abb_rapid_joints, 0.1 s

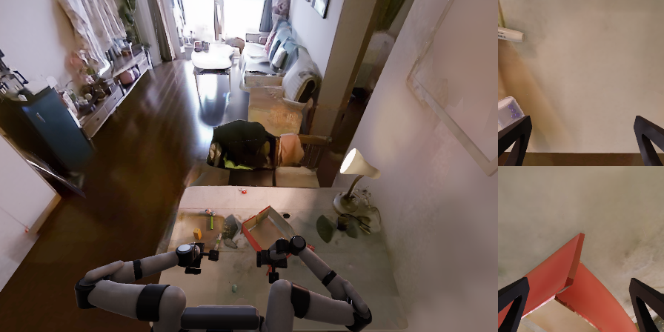R joints -4 73 -8 -142 -24 -49 -90, 305 -170 121, 0 4 -100, 1 100 4, 89. L joints -55 72 -74 -142 -6 59 -57, 306 173 127, 1 -1 -100, -100 0 -1, 89. Camera -117 -56 1207, 71 -1 -71, 1 -100 2
T_ROB_R: MoveAbsJ [-4.3,73.1,-7.6,-142.1,-23.8,-49.5,-90.3], vmax, fine, tool0;
T_ROB_R: g_MoveTo 89.1;
T_ROB_L: MoveAbsJ [-54.7,72.1,-74.0,-142.2,-5.5,59.2,-57.3], vmax, fine, tool0;
T_ROB_L: g_MoveTo 89.1;

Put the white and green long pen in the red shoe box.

T_ROB_R: MoveAbsJ [-5.3,74.2,-7.1,-142.6,-21.6,-49.1,-90.5], vmax, fine, tool0;
T_ROB_L: MoveAbsJ [-55.2,71.9,-74.4,-141.5,-7.1,56.7,-58.6], vmax, fine, tool0;
T_ROB_L: g_MoveTo 49.2;
